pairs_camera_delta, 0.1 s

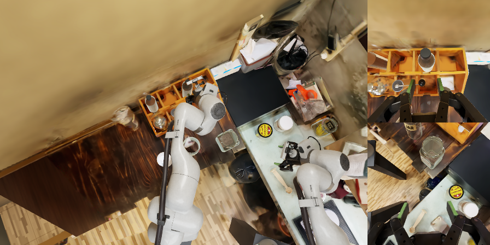R 488 171 1278, -45 4 89, 31 -93 20, 83. L 55 -155 1314, -26 -32 91, 88 -46 9, 49. Camera 1552, 0 -21 -98

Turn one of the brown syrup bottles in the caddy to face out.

R: position x=+1 y=-1 z=+1 rotation rx=+0.0 ry=+0.1 rz=+0.2 grip=+1 | L: position x=-22 y=-48 z=-15 rotation rx=+0.6 ry=-4.1 rz=-13.6 grip=-1
